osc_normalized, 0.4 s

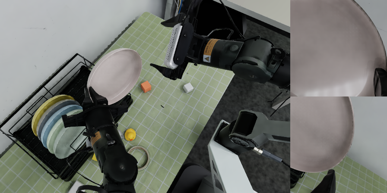R 315 -305 389, 88 -3 -48, 25 -82 51, 99. L 396 -107 354, 83 -49 -27, 56 78 28, 3. Camera 179 -13 773, 21 -35 -91, -84 -55 2

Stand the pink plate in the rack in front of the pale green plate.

[-0.024, -0.101, 0.071, 0.026, -0.063, 0.058, -1.00, 0.017, 0.122, -0.060, 0.392, -0.204, 0.065, 1.00]
